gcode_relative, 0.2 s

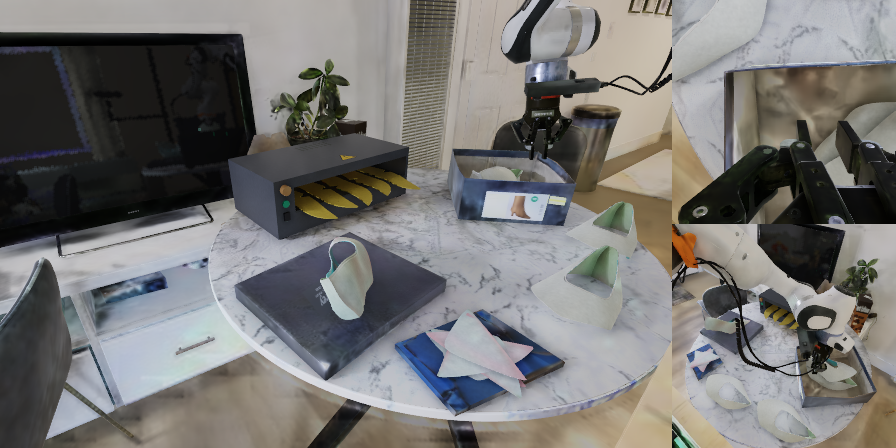R 521 -352 176, -16 4 -99, 80 60 -10, 26. Camera 144 627 445, 69 -56 -45, -64 -77 -2

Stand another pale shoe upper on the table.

G91 G1 X25.8 Y9.1 Z-0.8 A0.7 B0.4 C1.0 S26.6
